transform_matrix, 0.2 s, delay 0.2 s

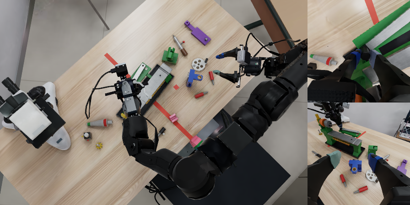R 213 -229 216, 76 61 -23, 62 -78 -2, 53. L 401 69 117, 23 -13 -97, -48 -87 0, 16. Camera 67 239 1402, 17 -16 -97, -69 -72 0
right matrix: 0.195 0.620 0.760 0.213 0.132 -0.784 0.606 -0.229 0.972 -0.018 -0.234 0.216; gripper: 0.053
left matrix: 0.845 -0.484 0.225 0.401 -0.467 -0.875 -0.127 0.069 0.258 0.002 -0.966 0.117; gripper: 0.016

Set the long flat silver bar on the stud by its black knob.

right matrix: 0.194 0.619 0.761 0.213 0.130 -0.785 0.605 -0.229 0.972 -0.018 -0.233 0.216; gripper: 0.054
left matrix: 0.843 -0.488 0.229 0.402 -0.471 -0.873 -0.127 0.069 0.262 0.000 -0.965 0.118; gripper: 0.032
